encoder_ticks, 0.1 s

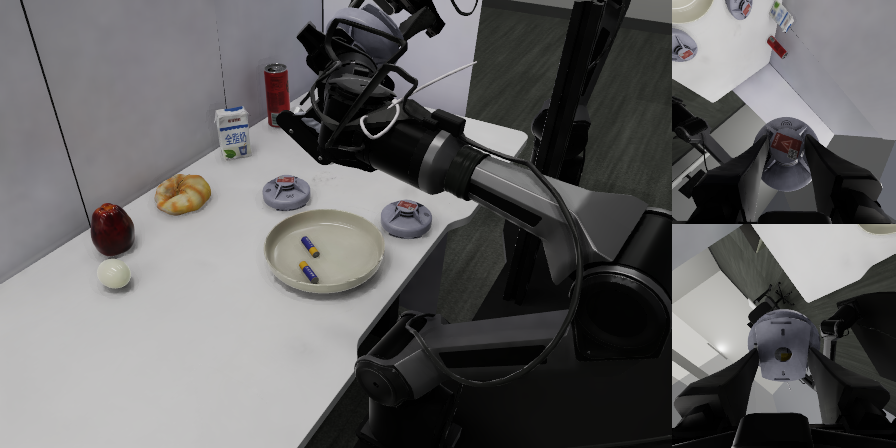R joints 44 84 -90 49 55 74, 184 64 422, 4 90 -43, -64 -31 -70, 60. L joints -5 41 -42 -76 52 -57, 186 119 394, 54 -83 -14, 65 30 70, 43. Camera -159 683 651, 43 -67 -60, -84 -54 -1
2554,3007,1026,2601,2678,2894,60,1987,2515,1565,1181,2644,1402,43

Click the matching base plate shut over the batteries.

2550,3009,1032,2602,2678,2890,45,1994,2518,1562,1178,2655,1403,20
